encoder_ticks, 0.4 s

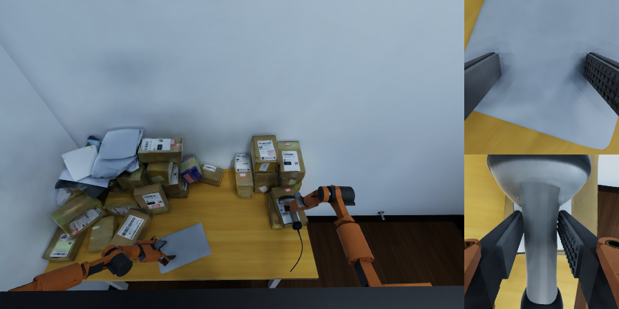R joints 120 -87 -92 -56 6 67 -8, 533 -278 155, 33 5 -94, 13 -99 -1, 33. L joints -93 -70 145 -61 -28 19 16, 409 278 13, 31 -37 -87, -77 -63 -1, 73. Torso joints 245. Base. Camera 59 1 1065, 66 -1 -75, -1 -100 0
3412,1053,1005,1411,2118,2805,1952,33,995,1251,3699,1355,1727,2259,2225,73,245,0,0,2048

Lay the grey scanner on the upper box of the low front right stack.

3445,1057,1010,1460,2123,2790,1942,23,1009,1266,3681,1329,1722,2282,2233,73,245,0,0,2048
